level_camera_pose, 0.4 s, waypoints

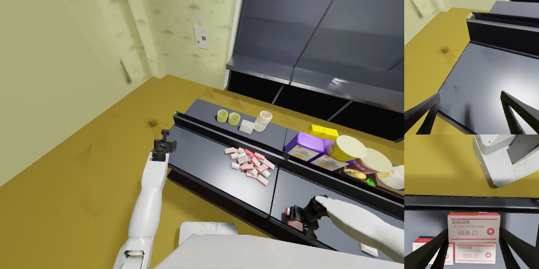R 518 857 17, -12 95 -29, -90 1 43, 68. L -226 718 452, -6 61 79, 99 14 -3, 89. Base. Camera 896, 0 82 58, 100 0 0
R630714254488595471410501543068 L444680363494561579599514497089 B500500500

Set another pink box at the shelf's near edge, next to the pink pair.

R630714255489595472410502543066 B499500501
